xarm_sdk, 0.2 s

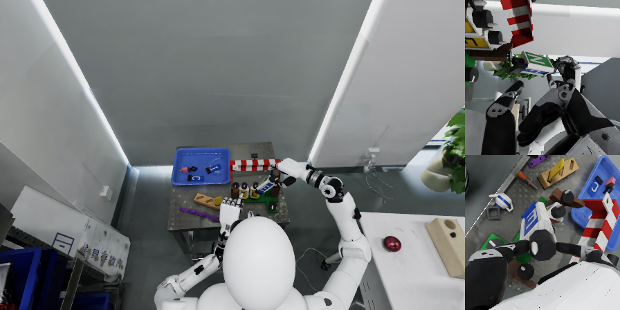R 497 -132 257, 5 60 -80, 76 49 42, 28, tips -5 111 212, -5 156 204, -15 117 145, -33 120 143, -51 125 142. L 423 4 226, 60 -80 2, 2 5 100, 49, tips 86 91 178, 89 168 183, 74 120 126, 90 121 117, 107 125 111. Camera -59 52 1117, 62 -1 -78, -1 -100 0
right.set_servo_cartesian([496.6, -132.0, 257.4, 152.1, -25.8, 135.9])
right.set_gripper_position(223)
right.move_thumb(-5.0, 110.8, 211.9)
right.move_index(-5.0, 156.2, 203.9)
right.move_middle(-15.4, 116.6, 145.2)
right.move_ring(-33.1, 120.2, 143.4)
right.move_little(-50.7, 124.5, 142.3)
left.set_servo_cartesian([423.3, 4.3, 225.6, 88.6, 2.6, 36.7])
left.set_gripper_position(401)
left.move_thumb(86.3, 91.0, 177.7)
left.move_index(88.6, 168.2, 183.4)
left.move_middle(74.3, 120.1, 126.2)
left.move_ring(89.8, 120.7, 117.3)
left.move_little(107.4, 124.7, 110.8)

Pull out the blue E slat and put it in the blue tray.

right.set_servo_cartesian([511.7, -126.2, 236.0, 138.1, -39.1, 145.0])
right.set_gripper_position(0)
right.move_index(-5.0, 155.9, 203.8)
left.set_servo_cartesian([423.2, 4.3, 225.6, 88.6, 2.5, 36.7])
left.set_gripper_position(454)
left.move_thumb(86.3, 91.1, 177.7)
left.move_index(88.6, 167.3, 183.3)
